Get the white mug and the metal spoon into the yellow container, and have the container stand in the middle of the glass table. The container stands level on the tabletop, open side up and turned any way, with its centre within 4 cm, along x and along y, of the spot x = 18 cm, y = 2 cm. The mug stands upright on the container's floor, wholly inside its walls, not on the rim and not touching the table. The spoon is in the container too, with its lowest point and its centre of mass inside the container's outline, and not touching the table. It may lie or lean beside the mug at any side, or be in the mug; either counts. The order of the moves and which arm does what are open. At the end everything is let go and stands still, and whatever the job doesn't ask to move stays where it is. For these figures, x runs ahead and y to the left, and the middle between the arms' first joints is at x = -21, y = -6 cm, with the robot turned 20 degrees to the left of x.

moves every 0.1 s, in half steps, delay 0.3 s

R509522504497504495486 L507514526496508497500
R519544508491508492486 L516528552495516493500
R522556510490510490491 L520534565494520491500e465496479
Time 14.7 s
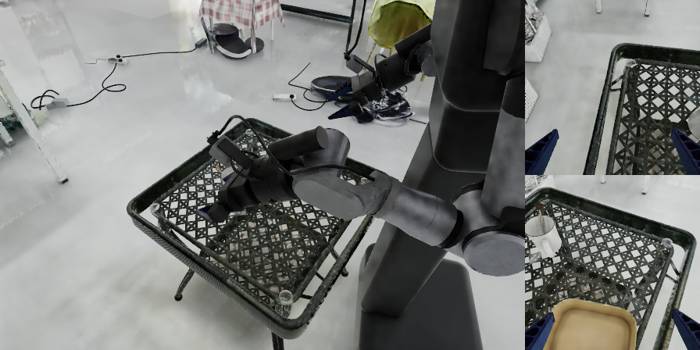C544 R548627460418556510512500599104e668565445 L473628371425556535543500590104e586594325

R515540509493506493500 L512522543495514495500e466494467
R515538507493506493485 L512524543494514497500
R521548508491508492486 L518530556495516495500
R524556511490508490492e493508515 L520534567493518493500e456496496
R517540509493506493500e495506517 L513522547497514493500e458494486
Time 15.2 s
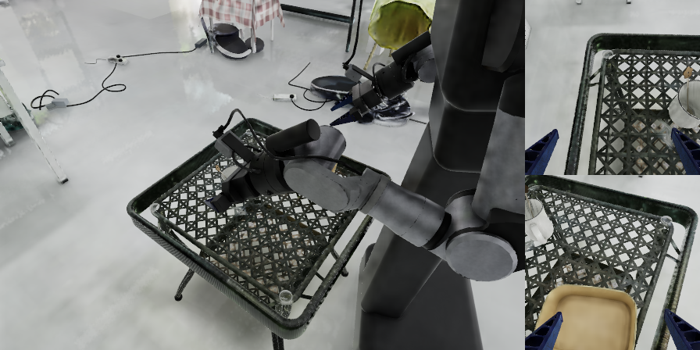C544 R552636462422562511518505598087e667566445 L477633382433561541553501585104e580594323

R515538509493506493485 L512524543495516495500
R519548508491508492485 L516530554493516495500
R523554508492508490491 L518532563493518493500
R517540507493506493500 L514522545497514493500e459492502
R513532507495504495485 L512518535497510495500e460490496
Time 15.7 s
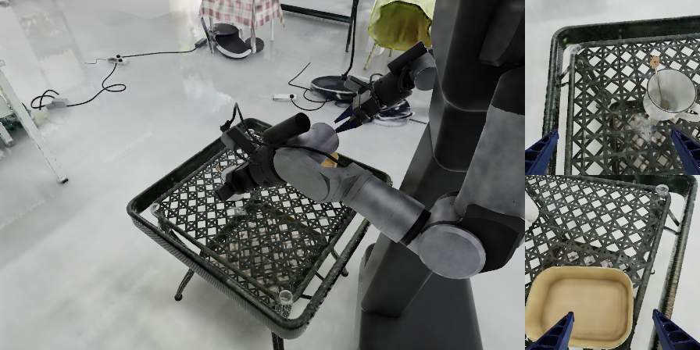C544 R557647464427568511525511596066e666568447 L481640395442566547564502576104e572593323

R513530507495504495485 L508520532494510497500
R513528507495506493491 L510516534496510497500
R509522506497504495500 L507514526498508498500
R505518505496504497500e495504513 L508510522498506498500
R507514505 L504508519498506498500e478492500
